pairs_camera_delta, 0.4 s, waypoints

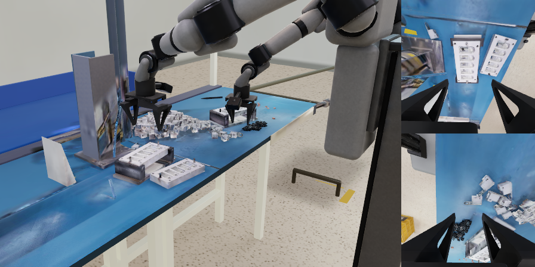R 144 -46 1425, 0 93 36, -93 -13 34, 53. L -156 -27 1141, -1 93 37, 87 19 -46, 89. Camera 537, 1 -93 -36

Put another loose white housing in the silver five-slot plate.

R: position x=-12 y=+45 z=+14 rotation rx=+0.4 ry=-0.4 rz=-0.2 grip=+1 | L: position x=+0 y=-1 z=+1 rotation rx=-0.1 ry=+0.3 rz=-0.2 grip=-1
